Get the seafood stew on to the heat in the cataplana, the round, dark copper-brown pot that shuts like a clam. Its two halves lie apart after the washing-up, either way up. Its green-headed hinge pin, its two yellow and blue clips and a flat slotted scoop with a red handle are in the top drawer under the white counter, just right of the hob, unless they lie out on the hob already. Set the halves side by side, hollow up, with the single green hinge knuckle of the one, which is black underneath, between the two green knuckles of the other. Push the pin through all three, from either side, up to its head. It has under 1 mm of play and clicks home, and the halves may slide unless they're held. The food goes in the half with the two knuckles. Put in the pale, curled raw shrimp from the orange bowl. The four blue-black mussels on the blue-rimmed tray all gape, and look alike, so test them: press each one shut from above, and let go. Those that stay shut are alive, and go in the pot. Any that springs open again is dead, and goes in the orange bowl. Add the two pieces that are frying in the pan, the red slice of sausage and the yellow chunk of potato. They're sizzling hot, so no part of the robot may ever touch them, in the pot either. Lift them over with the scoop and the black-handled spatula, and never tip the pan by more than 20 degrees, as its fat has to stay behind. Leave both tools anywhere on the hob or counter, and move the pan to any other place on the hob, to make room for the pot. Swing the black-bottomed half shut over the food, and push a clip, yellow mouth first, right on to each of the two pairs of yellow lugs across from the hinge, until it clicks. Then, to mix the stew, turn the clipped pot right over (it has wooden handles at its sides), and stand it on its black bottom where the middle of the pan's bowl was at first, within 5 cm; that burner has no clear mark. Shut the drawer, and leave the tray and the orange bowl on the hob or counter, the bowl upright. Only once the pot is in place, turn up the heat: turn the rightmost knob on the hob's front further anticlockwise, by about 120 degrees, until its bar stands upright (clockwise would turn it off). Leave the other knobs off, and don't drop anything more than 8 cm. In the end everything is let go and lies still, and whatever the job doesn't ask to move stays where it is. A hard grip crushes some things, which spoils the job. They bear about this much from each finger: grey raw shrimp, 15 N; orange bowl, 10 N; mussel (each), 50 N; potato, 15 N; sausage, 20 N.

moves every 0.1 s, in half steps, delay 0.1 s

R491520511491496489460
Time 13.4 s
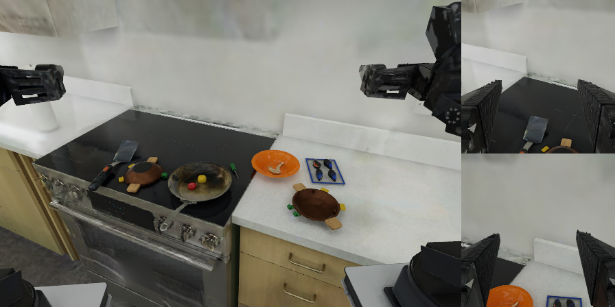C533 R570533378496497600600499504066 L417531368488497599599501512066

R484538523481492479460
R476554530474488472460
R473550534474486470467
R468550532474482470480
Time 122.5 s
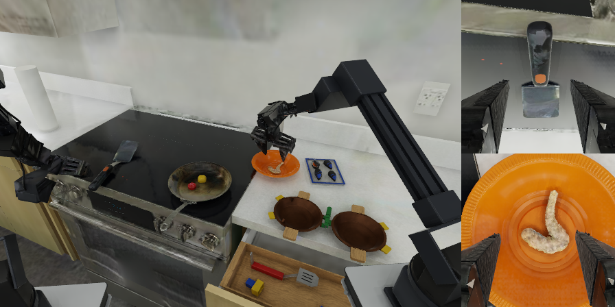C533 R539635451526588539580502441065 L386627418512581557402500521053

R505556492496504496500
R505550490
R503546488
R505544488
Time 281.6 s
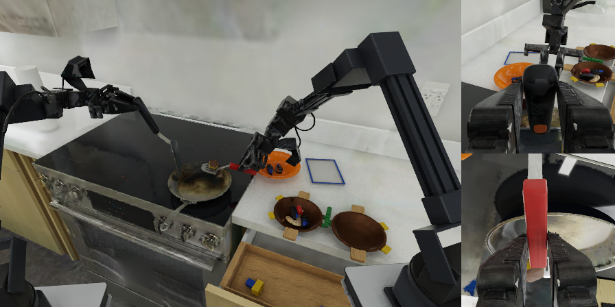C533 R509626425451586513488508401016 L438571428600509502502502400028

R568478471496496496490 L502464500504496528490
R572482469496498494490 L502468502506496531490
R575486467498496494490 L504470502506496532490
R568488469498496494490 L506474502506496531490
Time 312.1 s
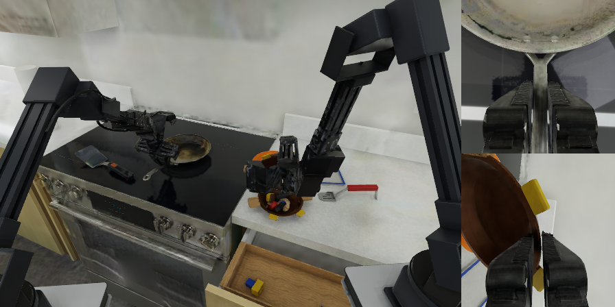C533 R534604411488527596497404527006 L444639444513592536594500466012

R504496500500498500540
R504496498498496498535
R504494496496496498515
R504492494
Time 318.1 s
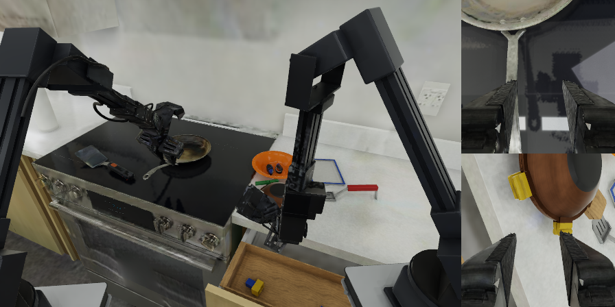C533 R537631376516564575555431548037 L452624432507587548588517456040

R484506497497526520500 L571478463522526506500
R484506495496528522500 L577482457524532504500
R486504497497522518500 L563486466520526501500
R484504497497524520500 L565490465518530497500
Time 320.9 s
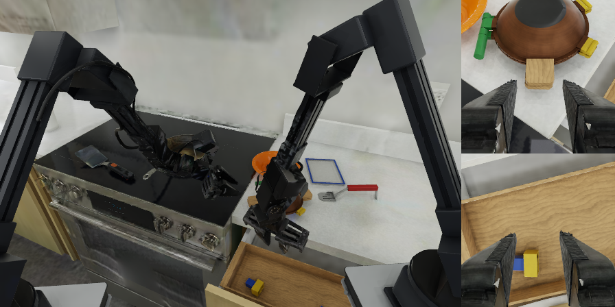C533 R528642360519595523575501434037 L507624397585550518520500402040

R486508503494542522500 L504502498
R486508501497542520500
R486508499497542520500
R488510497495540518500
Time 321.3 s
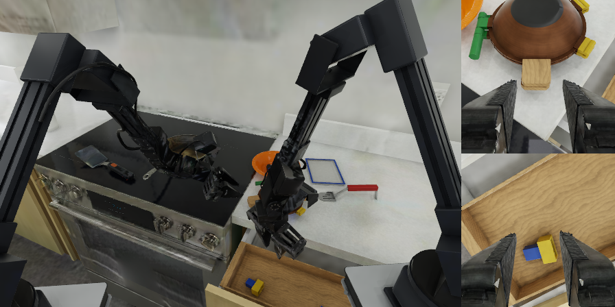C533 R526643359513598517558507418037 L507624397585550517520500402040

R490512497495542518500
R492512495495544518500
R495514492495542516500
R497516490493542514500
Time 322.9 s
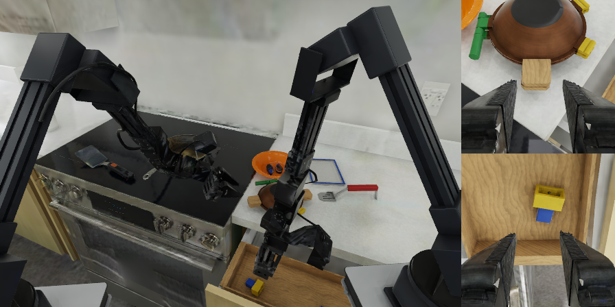C533 R519649351489599507454501411037 L507624397585550517520500402040

R499516484500526504500
R497516484500528504500
R499514488500516500500
R503510492
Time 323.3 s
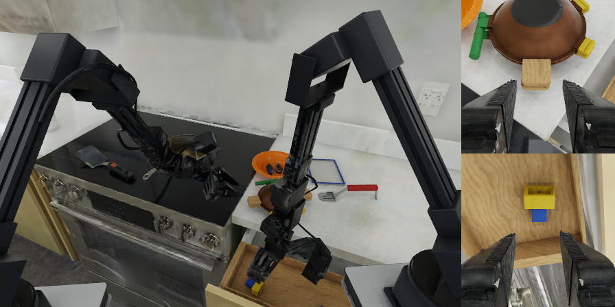C533 R518651349488599509441500419037 L507624397585550517520500402040

R504508494
R506508494
R504508494
R504508494
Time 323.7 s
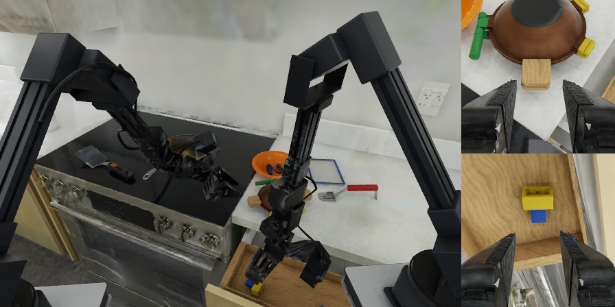C533 R518651349488599509441500419037 L507624397585550517520500402040

R504508496
hold
hold
hold
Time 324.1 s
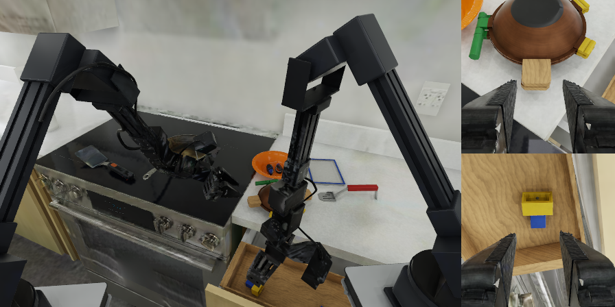C533 R519652349489599508441500419037 L507624397585550517520500402040

hold
R485522513 L516526499500504500514
R472540522 L530548498500506500514
R466548528 L538558497502508498508
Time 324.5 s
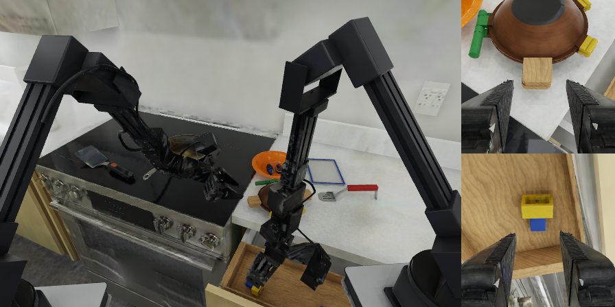C533 R517656350489599508442500419037 L509629397585551516519499402053

R474534522 L534540494502506498500
R481532517 L532530502
R487534511 L529522510
R487532509 L529520512500498500500
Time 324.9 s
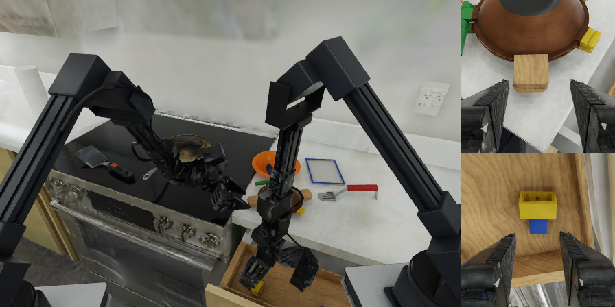C533 R514662352489599508442500418037 L514635398585550515517500401053

R489526509 L527516512
R491520507 L522514508
R491516507 L520510507
R491516509 L518510507
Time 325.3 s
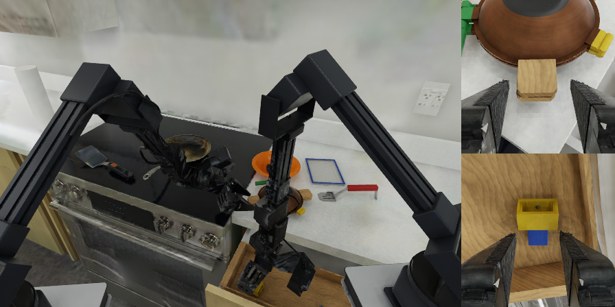C533 R514667352489599508443500418037 L517638400585550516518500402053

R491514509 L518508507
R491514507 L518508505
R491512507 L516506503502500500500
R491506507 L512504499
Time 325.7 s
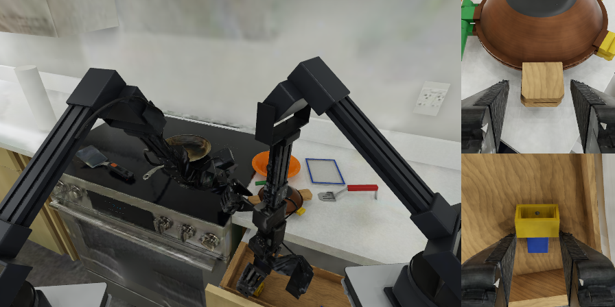C533 R513669353489599508443500418037 L519639401585550516519500402053

R493502508 L510500501
R494500506 L508498501
R494500506 L506498498
R494500506 L504498498
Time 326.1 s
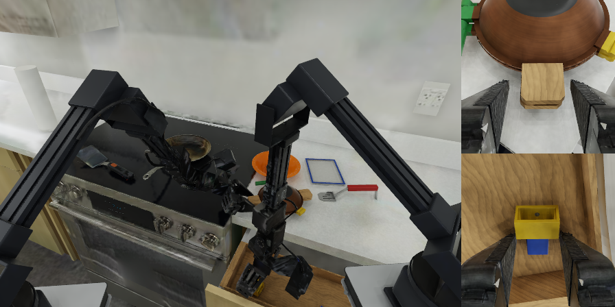C533 R513669353490599508443500418037 L519640401585550516519500402053

R495500508 L506498498
R493500508 L504498498
R496500506 L502498500
R496500506
R496500506
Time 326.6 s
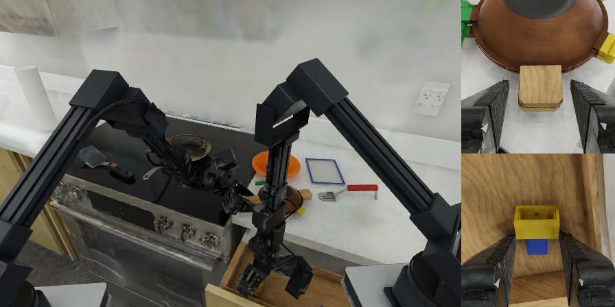C533 R513669353490599508443500418037 L520640400585550516519500402053

R496500506
R496500506
R496500506
R496500506
R494500506 L500500500500500500460
R493498508 L502498502500498500460
R493498508 L502498500500500500460
R491498509 L500500500500500500467
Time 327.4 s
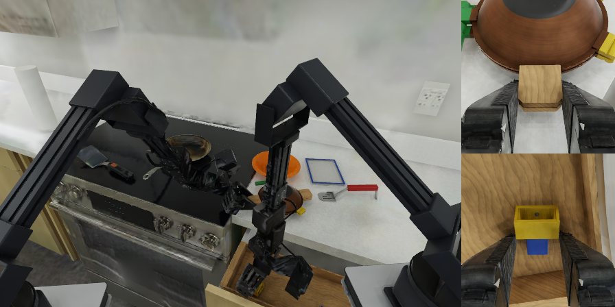C533 R513669353490599507443500418037 L520640400585550516519500402034

R491498507 L500498500500500500467
R491498507 L500498502500500500467
R491498507
R491498507
R493498510
R493498510
R491498507
R491498507
R491498507
R491496507
R493498510
R491498507
R491498507
R491498507
R491496507
R491498507
R493498508
R491498507
R491498507
R493498508
R493498508
R491498507
R491498507
R487492509
R483486513504502504500
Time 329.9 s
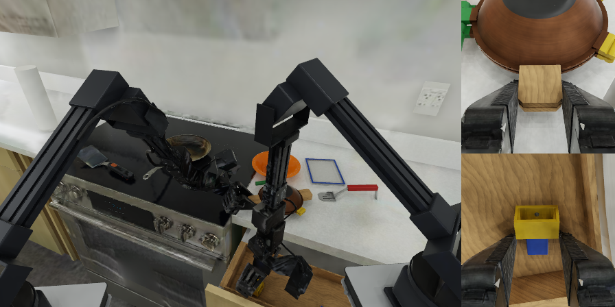C533 R513669353490599507442500419037 L520640400585550516519500402034

R483490513504502504500
R483494513504502504500
R487496511
R491500507
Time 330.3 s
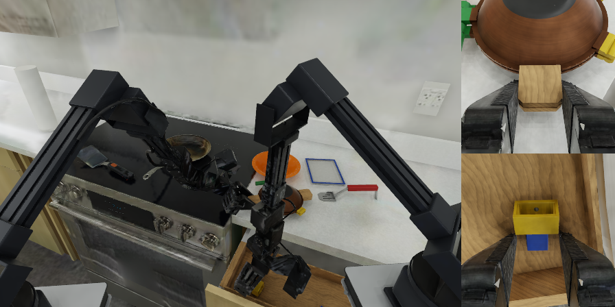C533 R512669354489599508442500419037 L520640400585550516519500402034

R494500506
R498498504
R496498504
R496498504
R496498504
R496498504
R496498504
R498498502
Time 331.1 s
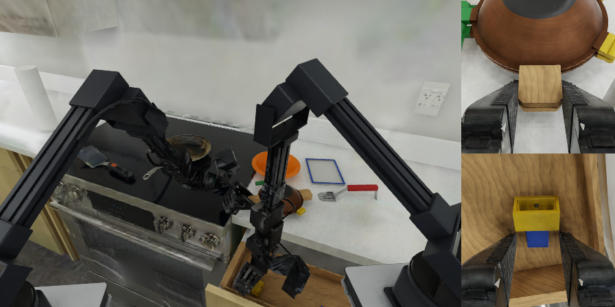C533 R511669354489599509441500419037 L520640400585550516519500402034

R498498502
hold
hold
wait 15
R498500500500500502464
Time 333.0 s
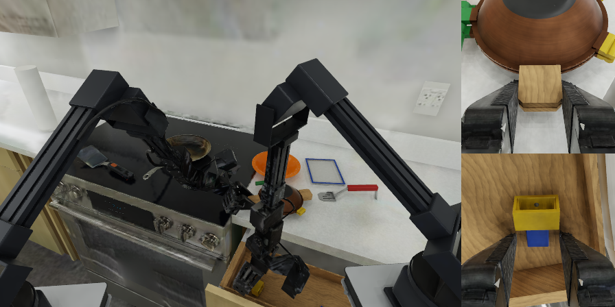C533 R511669354488599509441500419037 L520640400585550516519500402034

R498500502500500502464
R500500502500498500478
R502500500500500500484
R502500500500500500484
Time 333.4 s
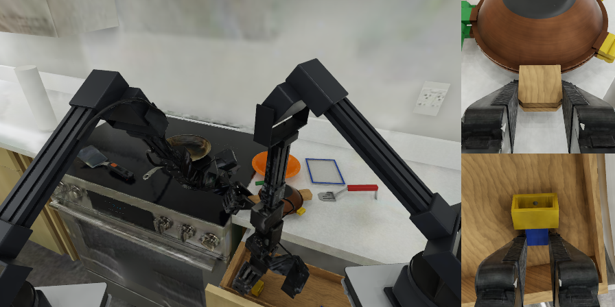C533 R511669354488599509441500419017 L520640400585550516519500402034

R500500502500500500484
R502464500
R504428498
R504420498498492498490
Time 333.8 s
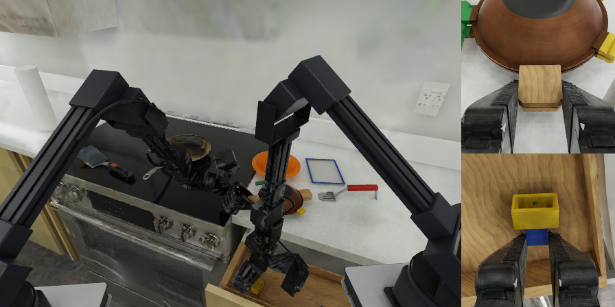C533 R510662355487599509442500419017 L520640400585550516519500402034

R506428494498484498490
R507450492498472496490
R509462493498460494490
R510470495499456492490
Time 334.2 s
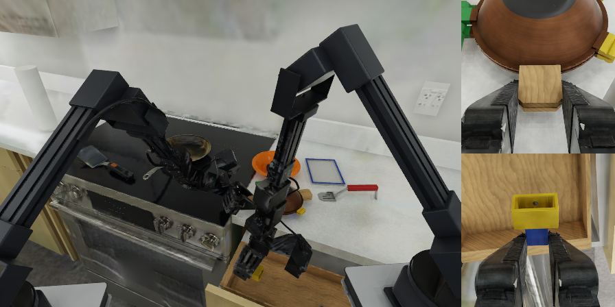C533 R510653354488599507459502409017 L520640400585550516519500402034

R512470501498456494490
R514474503496458496490
R514476507496460496490
R514480507496460496490
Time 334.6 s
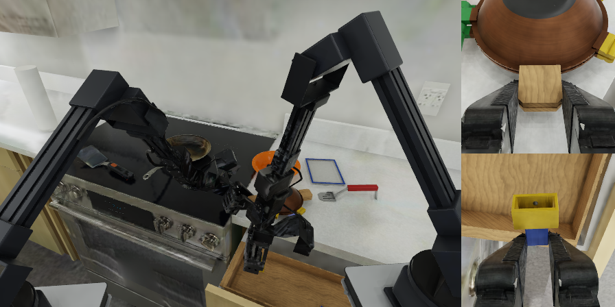C533 R512649355490599503483502401017 L520640400585550516519500402034

R509480509496458496490
R507482513496458498490
R507480515496458498490
R507478519498458500490
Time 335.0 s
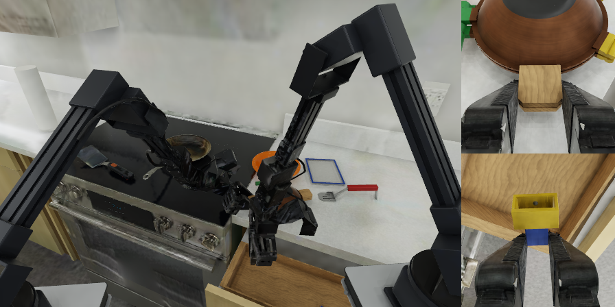C533 R514646356493600498511499401017 L520640400585550516519500402034

R507478519498456502490
R507480519496456504490
R507480521496458504490
R507480519496460504490
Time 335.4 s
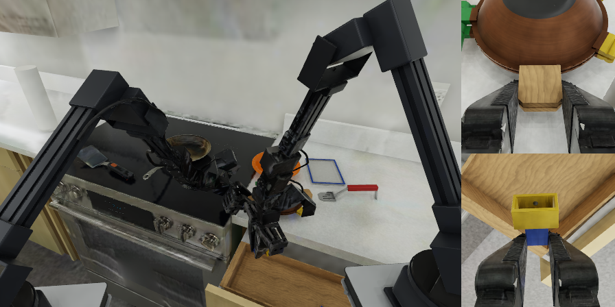C533 R516642358493600493539496408017 L520640400585550516519500402034

R507480521496458506490
R505480520497458508490
R504482522497458508490
R506482523495460508490
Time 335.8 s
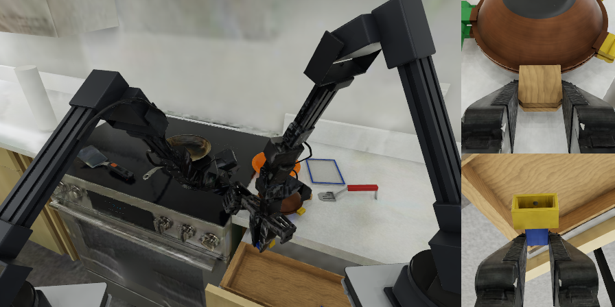C533 R518640360493599487564495423017 L520640400585550516519500402034

R508480527495460510490
R512480531497460510490
R512482531497462512490
R508486533497460514490
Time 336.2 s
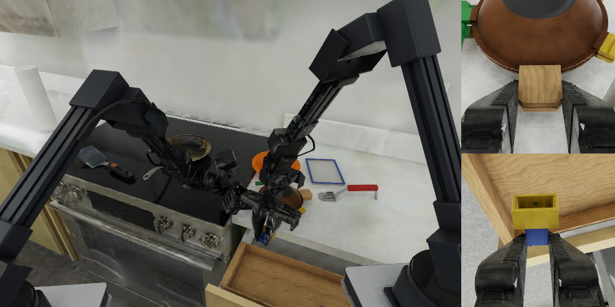C533 R520637363492598482582496443017 L520640400585550516519500402034

R510490531495460514490
R510502533497472510490
R512514529498488504490
R508516527500494502490
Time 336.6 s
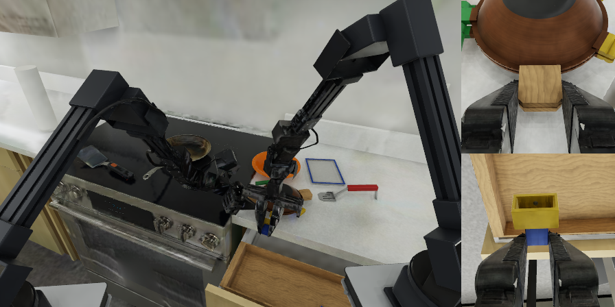C533 R522636368490597478591501459017 L520640400585550516519500402034

R506516525
R506514523500496502490
R507512521
R507512521500496500490
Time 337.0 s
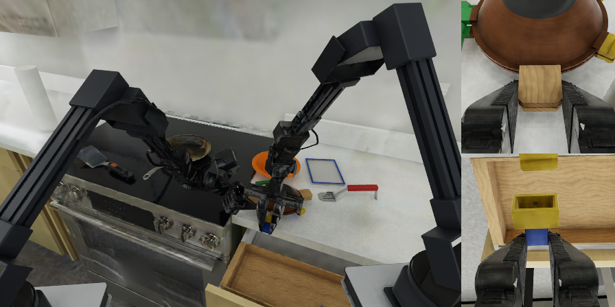C533 R523638370489597477592501461017 L520640400585550516519500402034

R507514519
R505510514
R503508512
R501506508
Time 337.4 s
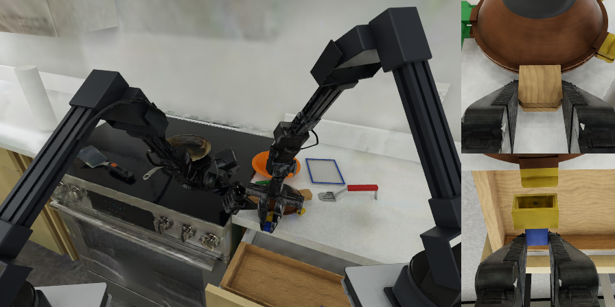C533 R524639372490597477592501462017 L520640400585550516519500402034

R502504506
R502504506
R502504506
R500504506
R500502504
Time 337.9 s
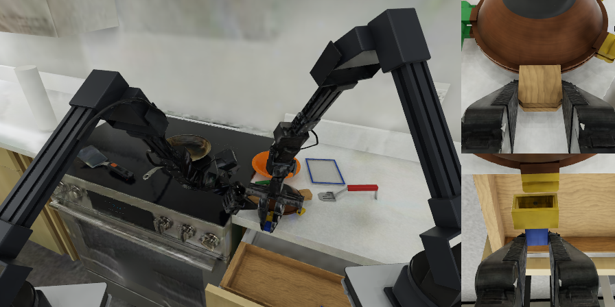C533 R524639373490597477593501462017 L520640400585550516519500402034

hold
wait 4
R504498502496500502490
R508496503494500504490
R510494507492500503490
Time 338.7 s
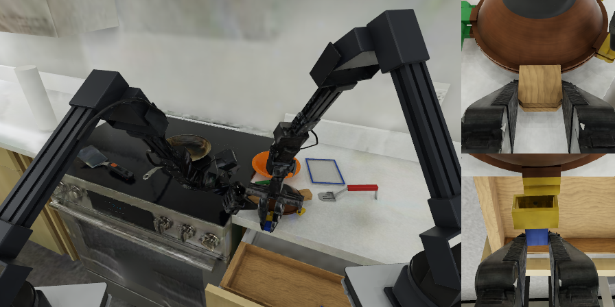C533 R525639373489596475593501463017 L520640400585550516519500402034

R510494507492502501490
R504496502
hold
hold
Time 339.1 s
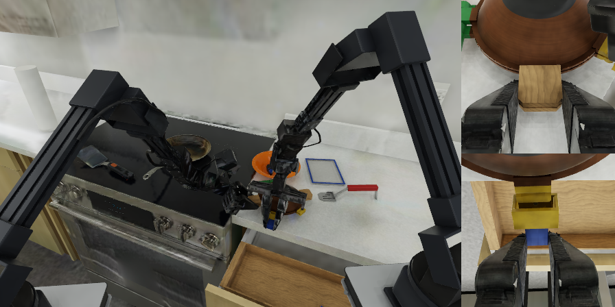C533 R526639374488595472593500463017 L520640400585550516519500402034

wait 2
R498498504
R498498506500502502490
R499500508
R503502510
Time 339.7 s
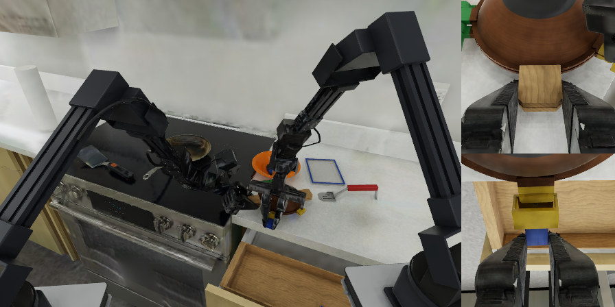C533 R525639375488595472593501462017 L520640400585550516519500402034

R505502510
R505504510
R505500514
R505498514
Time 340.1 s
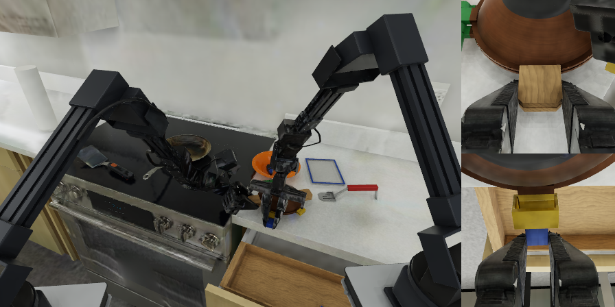C533 R526639376487595471592501462017 L520640400585550516519500402034

R507496519
R508498523
R508498523
R508498525
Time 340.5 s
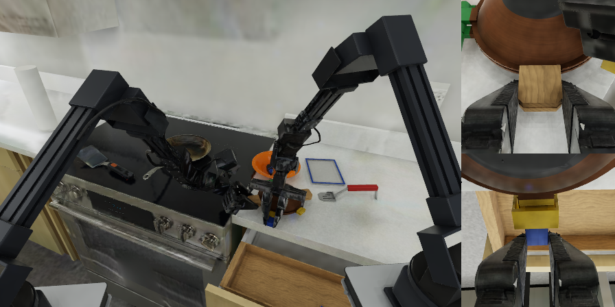C533 R527639377487595471592501462017 L520640401585550516519500402034

R509498521
R508498523
R507498519
R509498517
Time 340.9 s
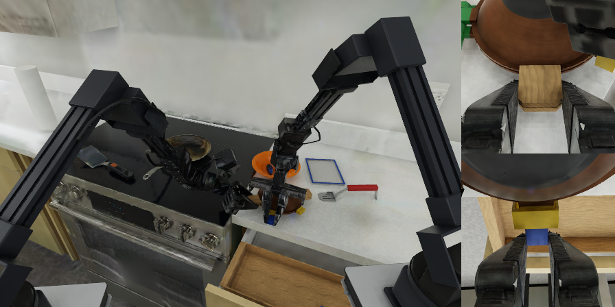C533 R527639378488595470593500463017 L520640401585550517519500402034

R509500517
R509498517 L502500496
R509498517
R507498517
R507500513 L502502496
R507498513 L502502494
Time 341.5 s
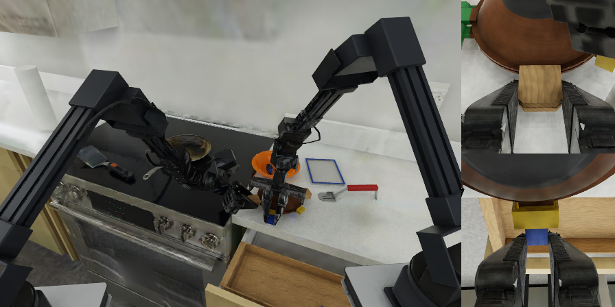C533 R527639379488595470593501463017 L519639401585550517520500402034

R507498513 L502502494
R507500511 L502500496
R507498511 L502502494
R507498513 L502502496
R507498511
R507498513 L502502496
R507500511 L502500496
R507498513 L502500496
R507498511 L502502496
R507500511 L502502496
R505498510
R507498511 L502500496
R507498511
R507498511502502500522
R507498511502502500522 L502502496
R505500508502502500517
R496500496
R497500492
